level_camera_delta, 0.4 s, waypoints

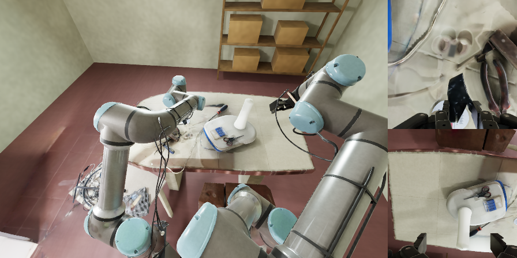R 347 498 515, -1 88 48, -100 1 -3, 88. L -101 865 838, 0 100 0, -97 0 -25, 34. Camera 940, -2 76 65, 100 3 0

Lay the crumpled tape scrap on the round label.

L502552568500501500466
